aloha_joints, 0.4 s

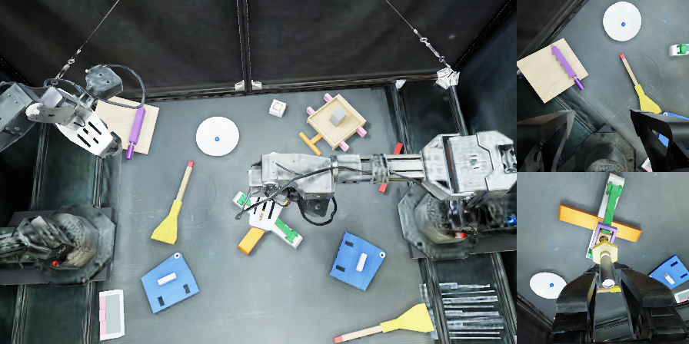R joints -4 15 -14 0 88 -162, 34 -26 200, 0 -1 -100, -93 36 0, 16. L joints 43 -30 20 1 85 -2, 173 299 280, 17 -17 -97, -72 -69 0, 65. Camera -160 -4 981, 32 -1 -95, -7 -100 -1
[0.753, -0.528, 0.344, 0.021, 1.483, -0.035, 0.96, -0.078, 0.256, -0.241, -0.002, 1.533, -2.825, 0.23]

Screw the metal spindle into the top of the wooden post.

[0.748, -0.520, 0.344, 0.028, 1.483, -0.040, 0.96, -0.075, 0.256, -0.213, -0.004, 1.504, -2.818, 0.00]
